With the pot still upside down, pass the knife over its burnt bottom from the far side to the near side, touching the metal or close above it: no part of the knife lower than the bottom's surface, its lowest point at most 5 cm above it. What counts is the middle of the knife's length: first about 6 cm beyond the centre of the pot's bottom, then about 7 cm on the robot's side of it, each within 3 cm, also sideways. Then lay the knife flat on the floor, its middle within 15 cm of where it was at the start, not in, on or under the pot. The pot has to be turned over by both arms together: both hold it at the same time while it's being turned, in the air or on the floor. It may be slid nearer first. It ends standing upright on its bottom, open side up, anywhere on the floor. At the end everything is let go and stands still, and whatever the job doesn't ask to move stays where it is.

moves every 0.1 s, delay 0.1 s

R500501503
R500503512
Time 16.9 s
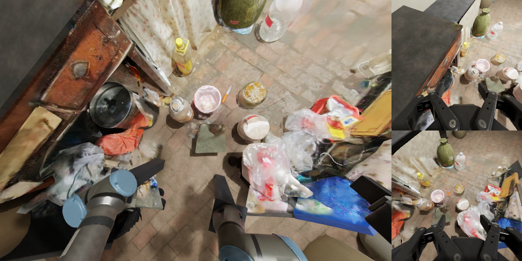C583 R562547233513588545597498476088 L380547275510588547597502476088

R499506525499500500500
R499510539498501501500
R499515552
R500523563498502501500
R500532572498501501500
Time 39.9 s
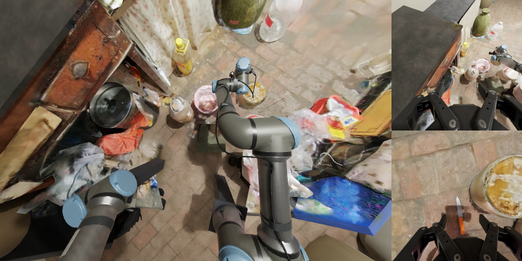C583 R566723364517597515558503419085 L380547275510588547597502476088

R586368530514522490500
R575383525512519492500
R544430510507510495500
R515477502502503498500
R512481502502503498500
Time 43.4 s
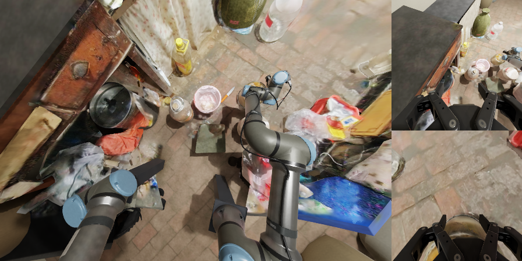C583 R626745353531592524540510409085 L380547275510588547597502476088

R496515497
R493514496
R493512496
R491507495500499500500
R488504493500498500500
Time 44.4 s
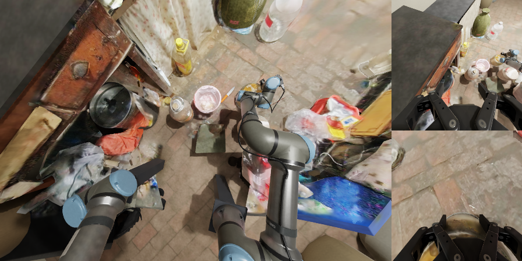C583 R617750349529592525545510411085 L380547275510588547597502476088

R488500494500497500500
R484501492500496500500
R484500493500496500500
R486501494
R486501493500497500500
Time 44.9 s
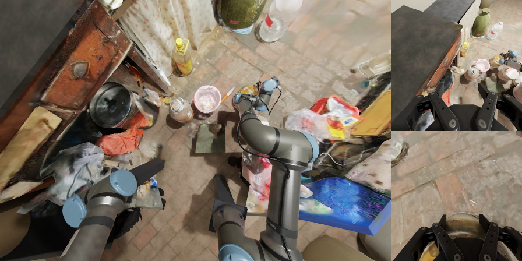C583 R612750346528592527548510413085 L380547275510588547597502476088

R486501493500497500500
R485501492499496500500
R485500492499496500500
R486501492499496500500
R486501492500497500500
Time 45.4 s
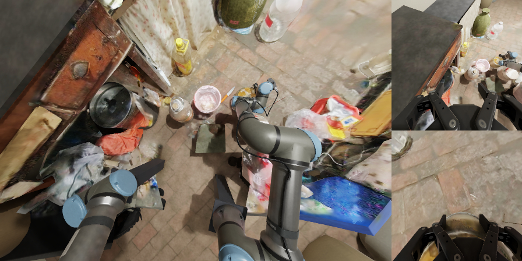C583 R605750343527592528553510416085 L380547275510588547597502476088

R486501492500497500500
R485500491500497500500
R485501491500496500500
R486501492500497500500
R495496497
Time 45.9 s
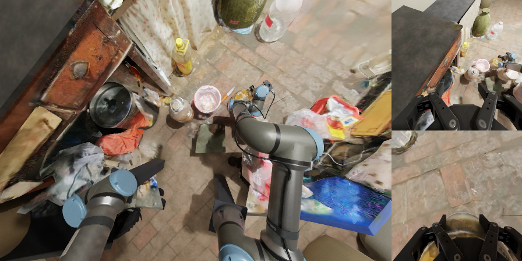C583 R599750339526592529557510418085 L380547275510588547597502476088

R503492502
R508471505500499500471
R507453504500500500471
R504462501500500500472
R502484500500500500488
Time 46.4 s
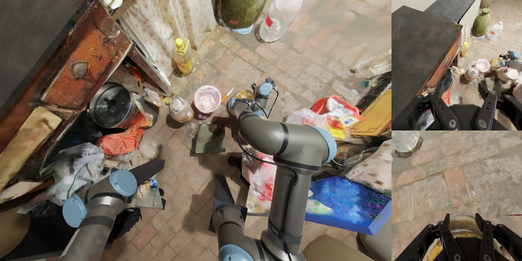C583 R600737340525592530558510419056 L380547275510588547597502476088

R502502499
R501502499
R501502499
R501502499
R501502499
hold
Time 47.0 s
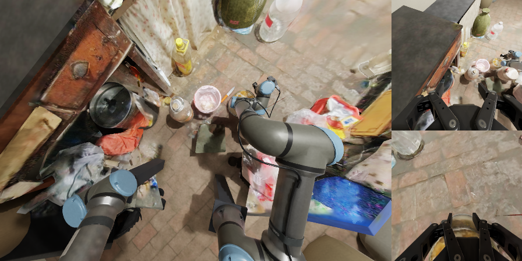C583 R600737340525592530558510419056 L380547275510588547597502476088

hold
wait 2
R500501500499501501500
R501502500497501503500
R501504499494503507500
R502505498492504510500
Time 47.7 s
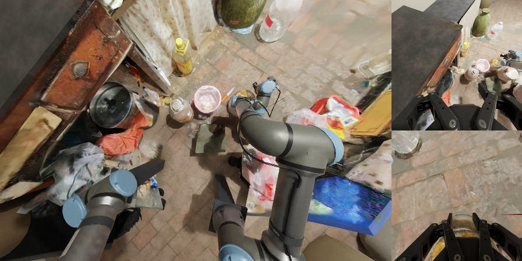C583 R600738340523593527557510419056 L380547275510588547597502476088

R502504496490506513500
R503501494489506514500
R503498492488507516500
R502494490488508516500
R501490489488509516500
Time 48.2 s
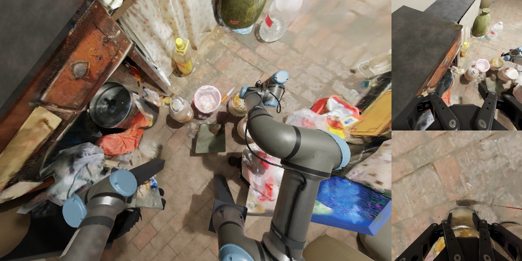C583 R601738338504599509548506412056 L380547275510588547597502476088

R500486488489509514500
R500486489490508512500
R499487490492506509500
R499492494495504506500
R499496497498502503500
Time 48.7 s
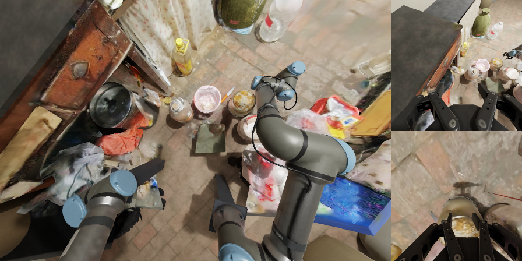C583 R601732332484599493536499407056 L380547275510588547597502476088

hold
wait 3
L501501503
L502503511499503500500
L506508523499506500500
L511513536498509500500
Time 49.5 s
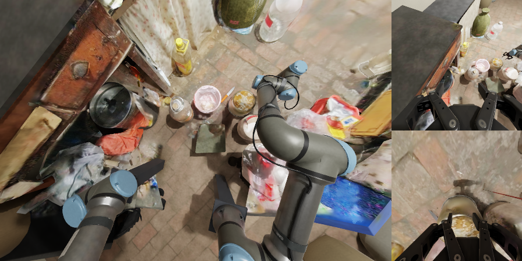C583 R601732332483598493535499406056 L381548279511588545596501473088

L519520548497511501500
L528529558496513501500
L540539565496516501500
L554551568496517501500
L570562569496519502500
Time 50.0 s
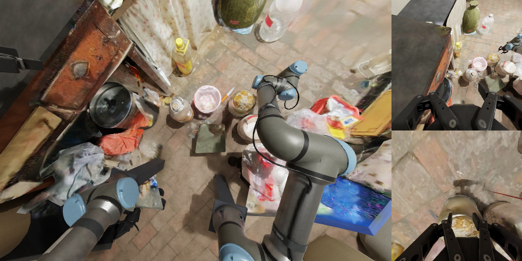C583 R601732332483598493535499406056 L393560302518591538590501456088

L586575564496519503500
L600587555496520503500
L611598541495521503500
L574566522497514502500
L578570511497513503500
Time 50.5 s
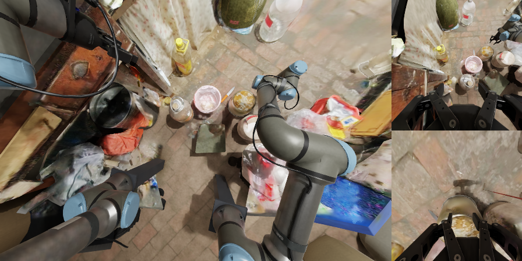C583 R601732332483598493535499406056 L434597327525594525572500430088

L590583502498514503500
L580575499498513503500
L575574488499512502500
L581581478499513503500
L572573478498512502500
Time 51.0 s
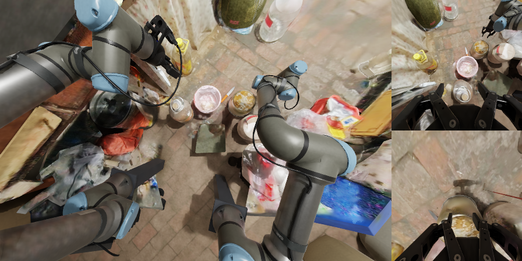C583 R601732332483598493535499406056 L474634326525595517555500416088

L562568473498511503500
L561571466499511502500
L575591452499513503500
L557574455499510503500
L541555463499508503500
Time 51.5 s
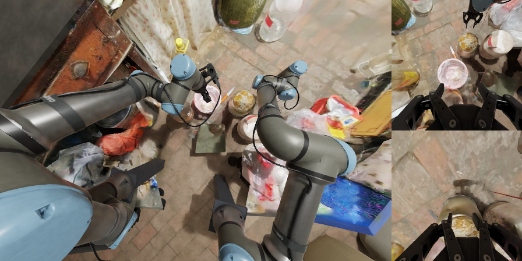C583 R601732332483598493535499406056 L500665311524597511540500408088

L524534477500505501500
L510515490
L503504498
L501501498
hold
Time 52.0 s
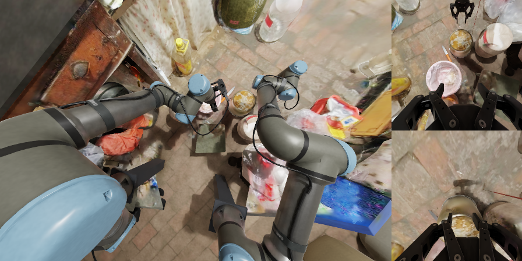C583 R601732332483598493535499406056 L509677304523597509535501406088

hold
L503504502
L513514508
L526527516
L539542522
L547555524
L552567523
L552574518
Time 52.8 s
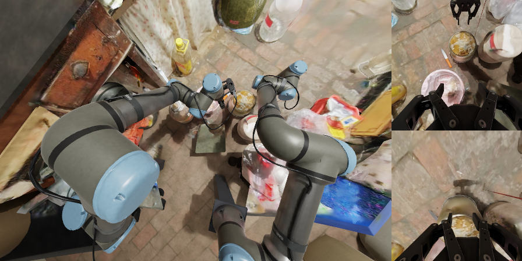C583 R601732332483598493535499406056 L524693312523597509535501406088

L550578511
L545578503
L537573497
L528564494
L520549493
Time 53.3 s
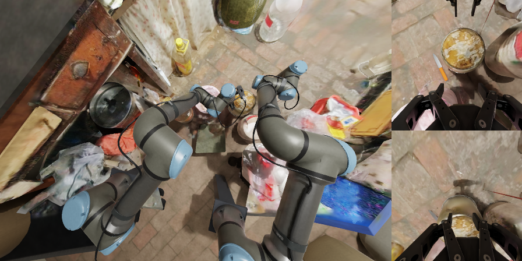C583 R601732332483598493535499406056 L545729315523597509535501406088

L512532494
L505514496
L501504499
hold
hold
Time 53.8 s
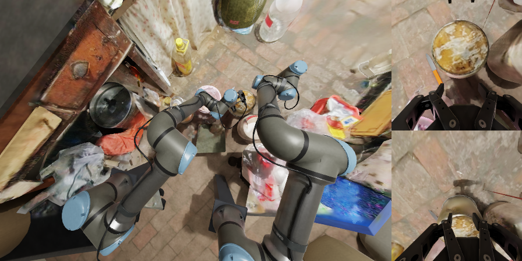C583 R601732332483598493535499406056 L548737314523597509535501406088

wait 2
R501504502 L499504499500500501468
R502508504 L499508499500500501468
R502514504 L499512499500500500469
R500518500 L500513500500500500486
R499519499 L500512500
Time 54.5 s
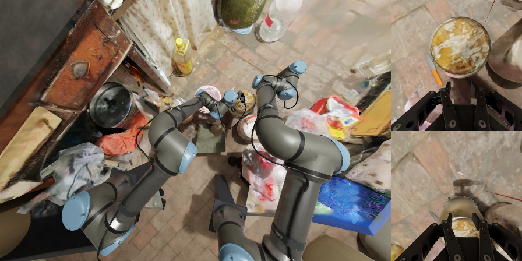C583 R602735334483598493535500406056 L548741313522597509535501406056

R499519499 L500512501
R500519500 L499512500
R500519499 L500512500
R499513499 L500508500
R499512498 L500508500
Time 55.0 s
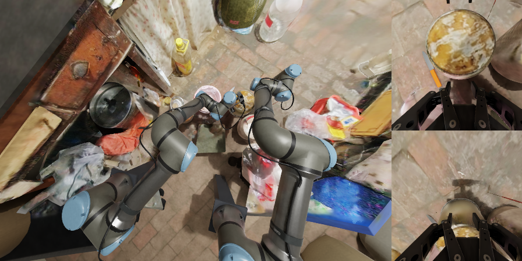C583 R602742334483598493535500406056 L548746314522597509535501406056

R499513498 L500508500
R499516499 L500510500
R499515499 L501509500
R499513499 L501508500
R499512498 L500507500
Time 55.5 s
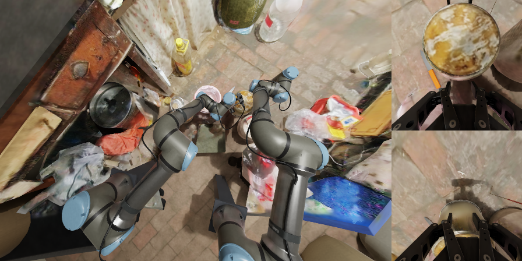C583 R602748334483598493535500406056 L548750314522597509535501406056

R499511499 L500506500
R499511499 L500506500
R499510499 L500505500
R499507498 L500504500
R498506498 L501504500
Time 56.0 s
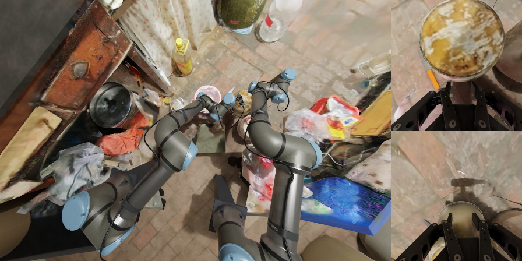C583 R602751334483598493535500406056 L548752314522597509535501406056

R498506499 L501505501
R497508499 L501505500
R497507499 L501504500
R497507498 L501504500
R498506499 L501504500
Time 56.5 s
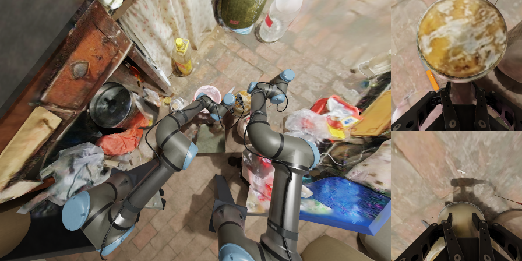C583 R601753333483598493535500406056 L549754314522597509535501406056

R498506499 L501503500
R498504499 L502502500
R497504498 L502502501
R497503498 L502501501
R497501500
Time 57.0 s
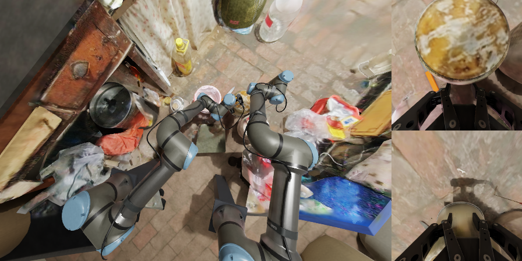C583 R601754333483598493535499406056 L549755314522597509535501406056

R497500500 L502500500
R497500500 L502501500
R497500500 L503500501
R497500500 L502500500
R496500500 L503499500
